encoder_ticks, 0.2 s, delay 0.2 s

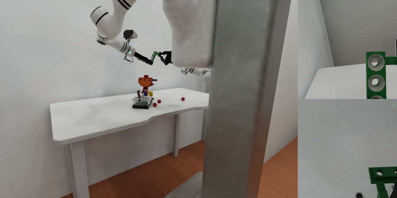R joints -10 120 -108 -61 156 74 -47, 329 -74 311, 65 65 38, 13 40 -91, 12. L joints -44 -98 -74 -56 -115 66 275, 390 -31 263, 7 -92 -39, -99 -1 -14, 38. Camera -428 576 273, 78 -58 -24, -60 -80 0
1939,3409,819,1356,3828,2892,1515,12,1547,938,1202,1406,734,2794,5178,38

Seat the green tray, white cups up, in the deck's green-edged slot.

1939,3409,819,1356,3829,2892,1515,0,1541,933,1203,1419,734,2797,5186,15
